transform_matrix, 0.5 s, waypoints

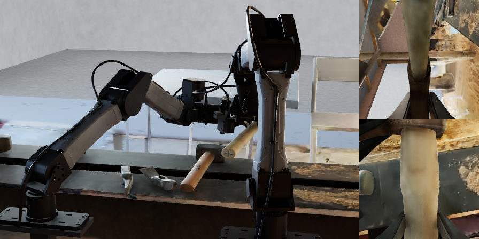R 423 -184 136, 60 -10 -79, -15 -99 2, 28. L 533 -165 132, 11 -99 -6, -2 5 -100, 16. Camera -1057 -278 532, 95 19 -25, 20 -98 0
right matrix: 0.787 -0.151 0.598 0.423 -0.111 -0.988 -0.103 -0.184 0.607 0.015 -0.795 0.136; gripper: 0.028
left matrix: -0.994 -0.023 0.112 0.533 -0.113 0.054 -0.992 -0.165 0.016 -0.998 -0.057 0.132; gripper: 0.016

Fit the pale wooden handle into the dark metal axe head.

right matrix: 0.788 -0.140 0.599 0.424 -0.112 -0.990 -0.084 -0.183 0.605 -0.001 -0.796 0.137; gripper: 0.000
left matrix: -0.993 -0.029 0.116 0.536 -0.118 0.052 -0.992 -0.164 0.022 -0.998 -0.055 0.132; gripper: 0.000
